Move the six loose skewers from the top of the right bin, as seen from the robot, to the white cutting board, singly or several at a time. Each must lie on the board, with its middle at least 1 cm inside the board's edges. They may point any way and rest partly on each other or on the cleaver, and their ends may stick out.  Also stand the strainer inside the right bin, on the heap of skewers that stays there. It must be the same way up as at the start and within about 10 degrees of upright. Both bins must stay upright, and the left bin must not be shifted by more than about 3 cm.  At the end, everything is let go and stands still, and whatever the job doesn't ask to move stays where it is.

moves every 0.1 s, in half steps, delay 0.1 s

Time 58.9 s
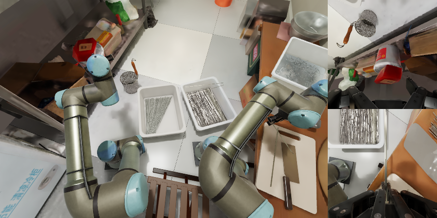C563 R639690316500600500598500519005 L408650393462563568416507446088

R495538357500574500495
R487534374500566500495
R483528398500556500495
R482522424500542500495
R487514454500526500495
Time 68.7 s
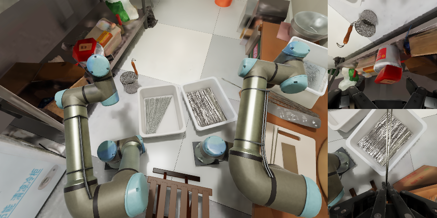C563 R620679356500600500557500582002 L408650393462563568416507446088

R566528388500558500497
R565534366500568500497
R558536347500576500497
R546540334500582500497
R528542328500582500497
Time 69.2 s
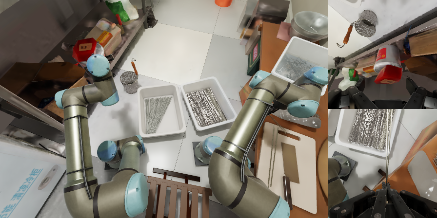C563 R634686328500600500590500544002 L408650393462563568416507446088

R510542330500582500497
R493542340500578500497
R479540353500574500497
R469536374500566500497
R467530398500556500497
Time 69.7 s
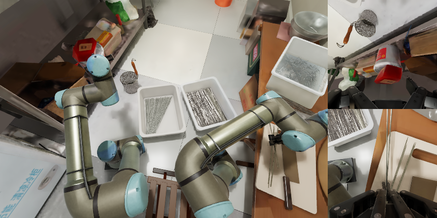C563 R635695291500600500599500484002 L408650393462563568416507446088

R470524424500542500497
R479514453500526500497
R490506481500512500497
R498502496
hold
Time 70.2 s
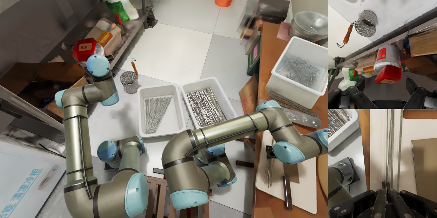C563 R630699278500600500591500460002 L408650393462563568416507446088

hold
hold
R498502500500500500540
R500500500500500500540
R500480500500500500540
R502460500500500500540
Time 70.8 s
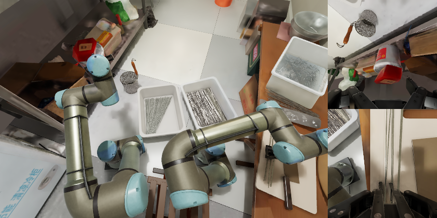C563 R630699278499600500591500460022 L408650393462563568416507446088

R510428499500500500540
R518410498500500500540
R537396496500500498534
R549398495500500500522
R555408494500500500510
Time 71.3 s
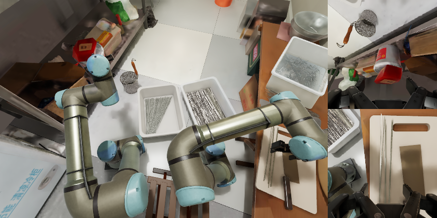C563 R634681278500600500591500460082 L408650393462563568416507446088

R551416495
R528450497
R512478499
hold
hold
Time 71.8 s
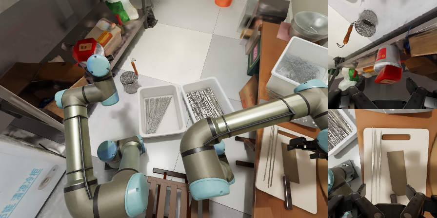C563 R642668277500600500591500459087 L408650393462563568416507446088

hold
L505508513498500498500
L521532545
L549566586498498498500
L586602616
L620630621
L647646608
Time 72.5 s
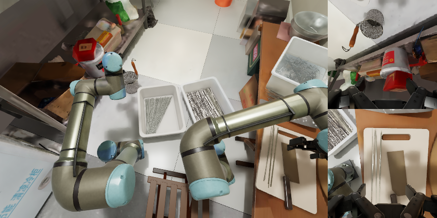C563 R642668277500600500591500460087 L419663409462564567417508445088

L655644579502500500500
L640624549
L594582522504500500500
L543538509
L510510501
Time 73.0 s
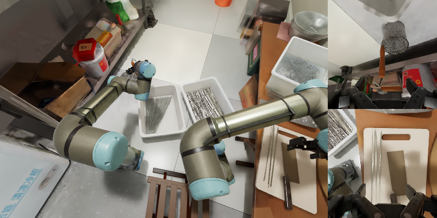C563 R642668277500600500591500460087 L448689423462563568417508446088

hold
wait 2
L489520525
L463564579
L433606622
L432600609
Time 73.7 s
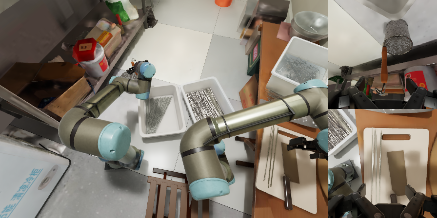C563 R642668277500600500591500460087 L444696431462562568417509446088

L460556558
L490514517
hold
hold
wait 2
L500500500500500500460
